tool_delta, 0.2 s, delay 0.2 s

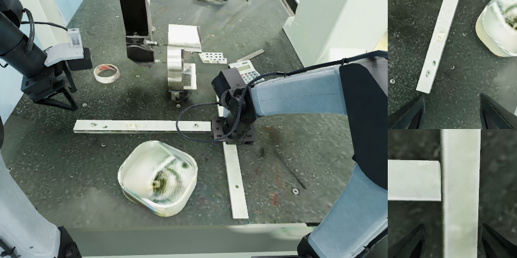R 113 533 405, -3 94 33, 100 2 4, 60. L -256 366 388, 35 93 11, 33 -2 -94, 60. Camera 553, 3 77 64, 100 -4 0

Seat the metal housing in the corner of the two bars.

R514483423497498499501 L500500500500500500501
